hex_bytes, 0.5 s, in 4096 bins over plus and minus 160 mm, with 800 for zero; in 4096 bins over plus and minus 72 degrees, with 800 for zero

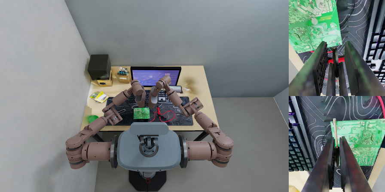R 27 1190 602, -22 98 2, -6 0 -100, 5. L -10 1189 606, 21 98 -3, 14 -1 99, 20. Camera 1321, -1 86 50, 100 1 0

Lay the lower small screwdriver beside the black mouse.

C497A57518008117F2FFFC8C8F97B48208A39DA7EE
